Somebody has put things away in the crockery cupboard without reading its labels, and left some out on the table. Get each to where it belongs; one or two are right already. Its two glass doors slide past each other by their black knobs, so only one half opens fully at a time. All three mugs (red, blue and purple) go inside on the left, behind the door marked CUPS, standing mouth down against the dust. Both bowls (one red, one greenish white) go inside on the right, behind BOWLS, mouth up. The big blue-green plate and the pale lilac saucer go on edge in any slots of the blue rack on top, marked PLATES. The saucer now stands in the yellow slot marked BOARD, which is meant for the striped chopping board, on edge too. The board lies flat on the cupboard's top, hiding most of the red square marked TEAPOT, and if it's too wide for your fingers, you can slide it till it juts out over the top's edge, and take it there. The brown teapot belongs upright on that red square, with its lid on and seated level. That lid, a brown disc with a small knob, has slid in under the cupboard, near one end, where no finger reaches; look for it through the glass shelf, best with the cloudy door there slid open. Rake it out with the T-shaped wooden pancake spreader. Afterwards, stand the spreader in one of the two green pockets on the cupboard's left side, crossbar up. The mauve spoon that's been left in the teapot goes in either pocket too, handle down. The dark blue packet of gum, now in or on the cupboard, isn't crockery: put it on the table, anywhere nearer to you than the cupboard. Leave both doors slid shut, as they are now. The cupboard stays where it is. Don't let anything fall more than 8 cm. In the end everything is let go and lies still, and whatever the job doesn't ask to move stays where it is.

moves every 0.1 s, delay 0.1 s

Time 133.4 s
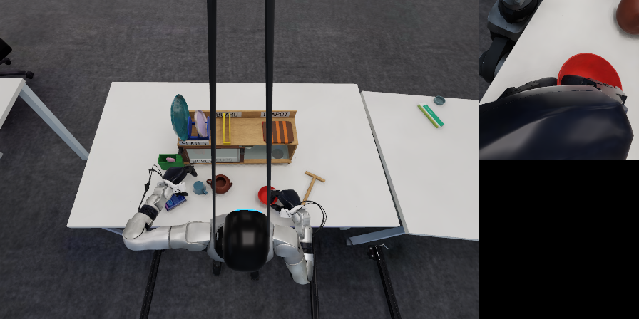C562 R538748331436577497462473588003e559735266 L453740349550586493534487593073e423696289

R498496501 L500500500500500500505
R498496501 L500500500500500500505
R498496501 L500500500500500500505
R498497501 L500500500500500500505
R499498501 L500500500500500500505
L500500500500500500505
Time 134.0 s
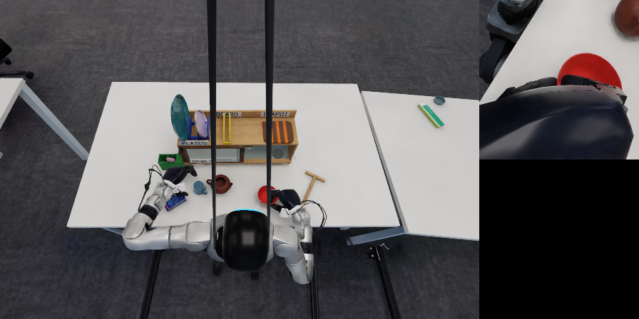C562 R538747331436576497462471588003e559735266 L453740349550586493534487593073e423696289

L500500500500500500505
L500500500500500500505
L500500500500500500505
R500500507500504499500 L500500500500500500505
R501500514500507498500 L500500500500500500505
R503499528498516497500 L500500500500500500505
R505499537497523497500 L500500500500500500505
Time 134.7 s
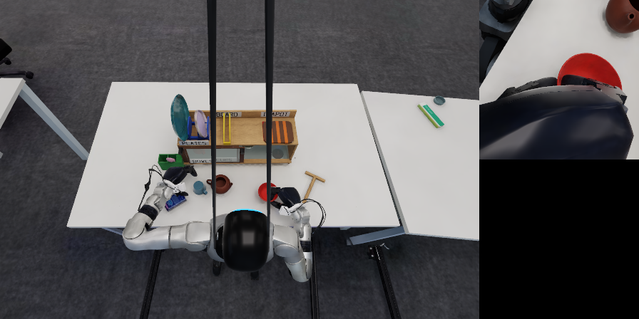C562 R538746335436577502467470589003e558736270 L453740349550586493534487593073e423696289

R509495546498532498500 L500500500500500500505
R512494549499537499500 L500500500500500500505
R512492547501536500500 L500500500500500500505
R512494543501533500500 L500500500500500500505
R506498539501525499500 L500500500500500500505
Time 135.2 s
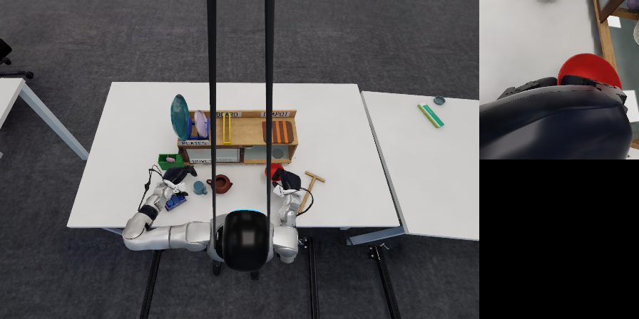C562 R542742356443575532511468594003e549743286 L453740349550586493534487593073e423696289

R500499537501520497500 L500500500500500500505
R492503533500511497500 L500500500500500500505
R487505530499505497500 L500500500500500500505
R485505528 L500500500500500500505
R485504527 L500500500500500500505
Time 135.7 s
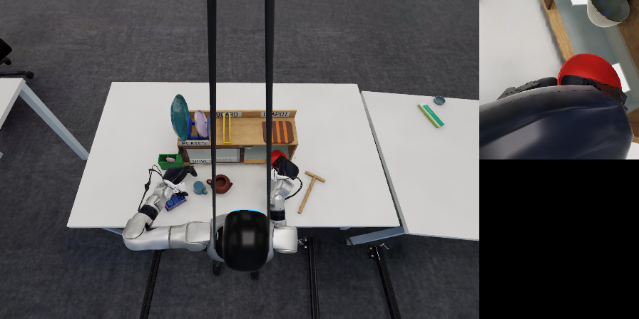C562 R541741371452575545532467589003e541742300 L453740349550586493534487593073e423696289

R486503528 L500500500500500500505
R485502529 L500500500500500500505
R485501527 L500500500500500500505
R487500524 L500500500500500500505
R489499519 L500500500500500500505
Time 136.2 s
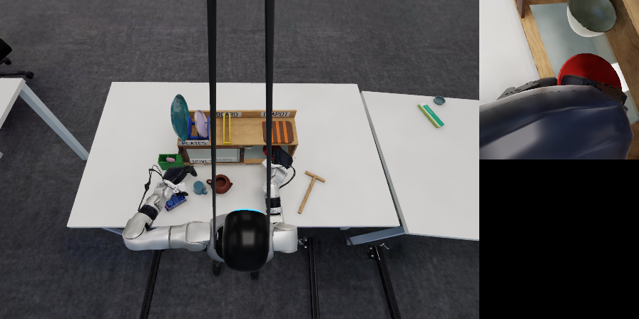C562 R537742382453576545532467589003e539738310 L453740349550586493534487593073e423696289

R490499515 L500500500500500500505
R491502510 L500500500500500500505
R491505508 L500500500500500500505
R492501505502498499534 L500500500500500500505
R493500502501498499534 L500500500500500500505
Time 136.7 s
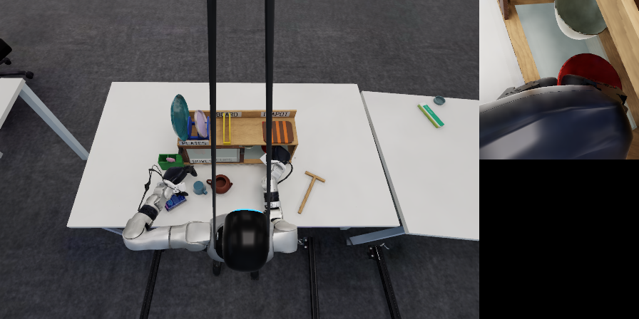C562 R536744388453576545532467589005e537736314 L453740349550586493534487593073e423696289

R493499501500498499525 L500500500500500500505
R493496502501498499516 L500500500500500500505
R493496502501498499511 L500500500500500500505
R493495502502498499508 L500500500500500500505
R495496502501498499507 L500500500500500500505
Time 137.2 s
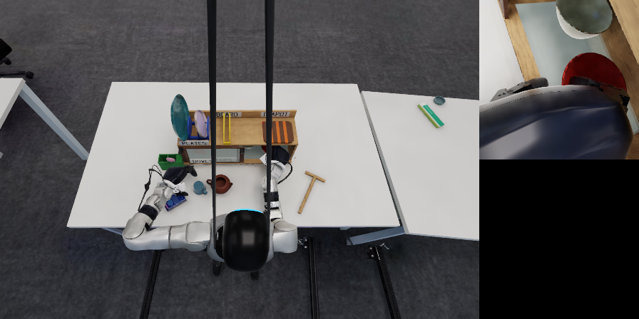C562 R535746388453576544532468589025e537736314 L453740349550586493534487593073e423696289

R496496501501499499506 L500500500500500500505
R497498501501499499505 L500500500500500500505
R499499500500500499505 L500500500500500500505
R501500500500500499505 L500500500500500500505
R501500500500500500505 L500500500500500500505
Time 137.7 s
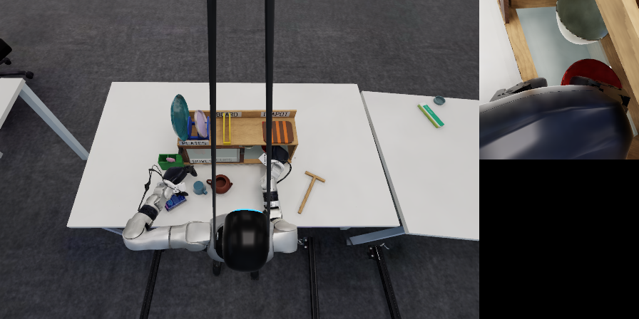C562 R534745389453576545531467589027e537735314 L453740349550586493534487593073e423696289

R500500500500500500505 L500500500500500500505
L500500500500500500505
R505497497 L500500500500500500505
R510494495 L500500500500500500505
R514490493 L500500500500500500505
R516490493 L500500500500500500505
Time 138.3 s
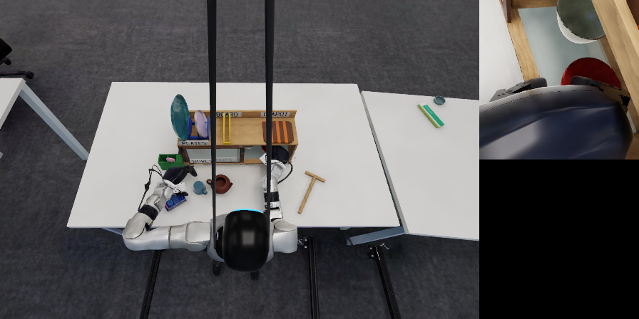C562 R535743388452576544530467589027e538736314 L453740349550586493534487593073e423696289

R516491493 L500500500500500500505
R516492493 L500500500500500500505
R513495489 L500500500500500500505
R509498486 L500500500500500500505
R508500485 L500500500500500500505
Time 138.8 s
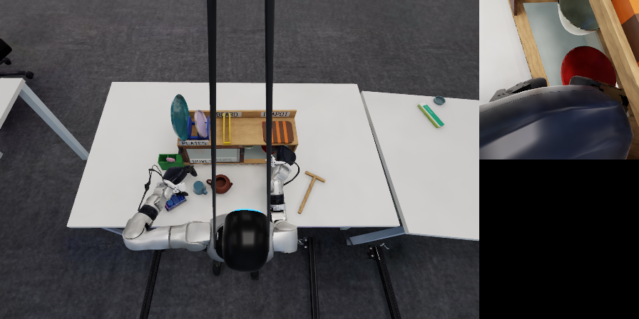C562 R540740385452576544530467590027e541737312 L453740349550586493534487593073e423696289

R508499485 L500500500500500500505
R508499485 L500500500500500500505
R508499484 L500500500500500500505
R509499483501500499505 L500500500500500500505
R510500482501500497505 L500500500500500500505
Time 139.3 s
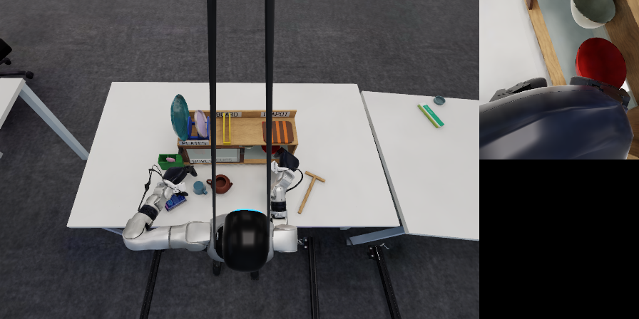C562 R543740377452576544530467589027e543740305 L453740349550586493534487593073e423696289

R515501477504496490506 L500500500500500500505
R519502472506493484506 L500500500500500500505
R523501465509486474506 L500500500500500500505
R525500462511481468506 L500500500500500500505
R528500460511476464507 L500500500500500500505
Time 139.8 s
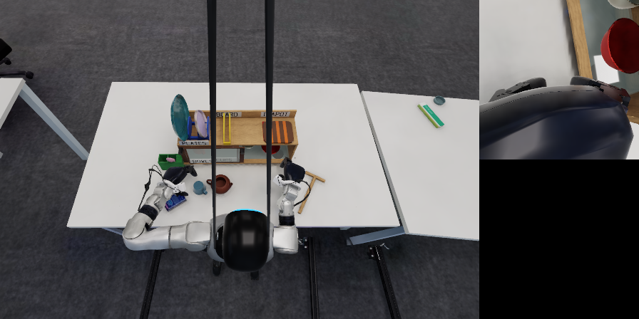C562 R551743364468584544510457590029e552741291 L453740349550586493534487593073e423696289

R526498460510474463506 L500500500500500500505
R525497459506471465505 L500500500500500500505
R524497459502469467505 L500500500500500500505
R524497459497467470505 L500500500500500500505
R526497459493466472505 L500500500500500500505
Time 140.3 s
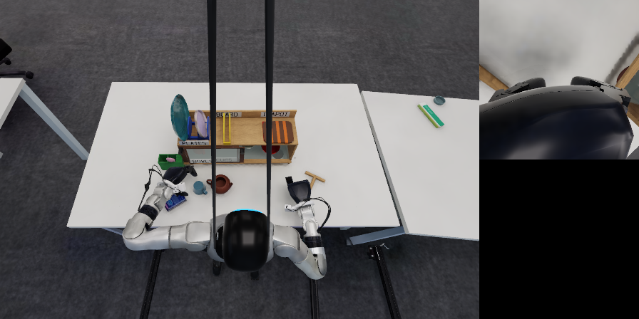C562 R561745345500591541446466577030e571727270 L453740349550586493534487593073e423696289

R526499462489470478505 L500500500500500500505
R525501465487474483505 L500500500500500500505
R521508479490483489500 L500500500500500500505
R518513491493489493500 L500500500500500500505
R513510498497496497500 L500500500500500500505
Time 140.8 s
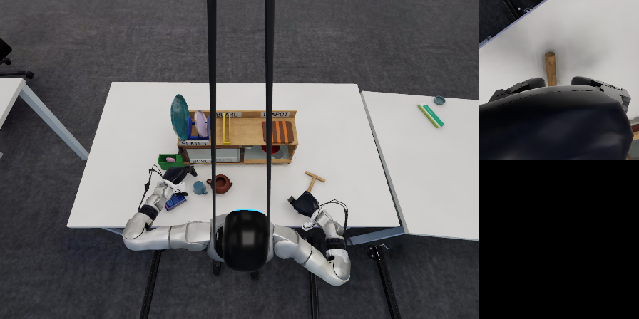C562 R569748330511596527413497549031e579709265 L453740349550586493534487593073e423696289

R509506497 L500500500500500500505
R506500499 L500500500500500500505
R506497500 L500500500500500500505
R506497501
R506497501
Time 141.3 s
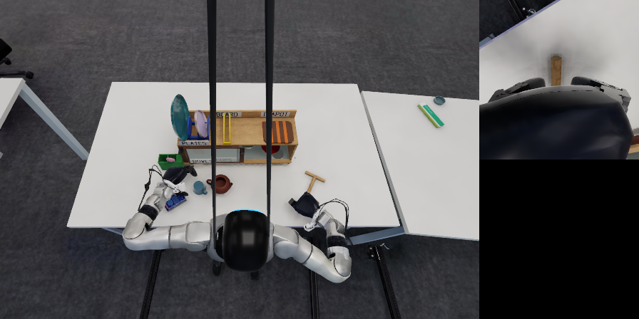C562 R570751329512596524411499545031e580708267 L453740349550586493534487593073e423696289

R505496501
R503497501
R502498501
hold
hold
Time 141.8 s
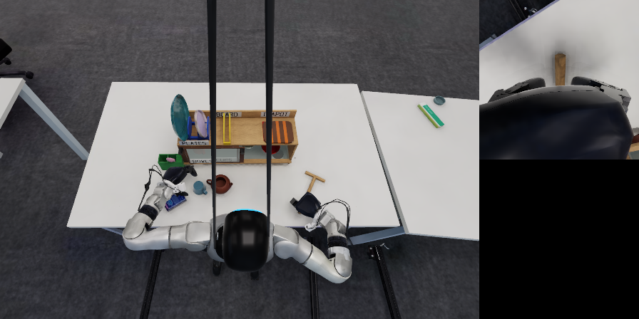C562 R572750329512596524412499547031e580708267 L453740349550586493534487593073e423696289

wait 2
R501508502
R501517503
R502524503
R502527501
R502523500
